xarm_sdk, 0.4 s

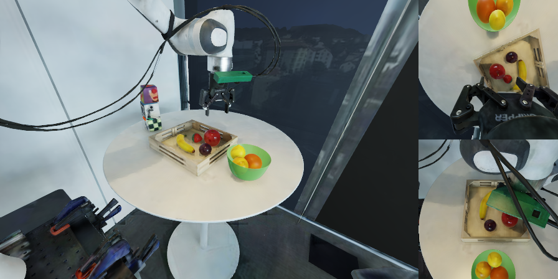R 697 -85 162, 0 -1 -100, -86 50 0, 88. Camera 155 -410 397, 72 48 -49, 57 -82 3
arm.set_servo_cartesian([697.3, -84.8, 161.6, -179.8, -0.5, -120.3])
arm.set_gripper_position(850)

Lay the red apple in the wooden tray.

finish()
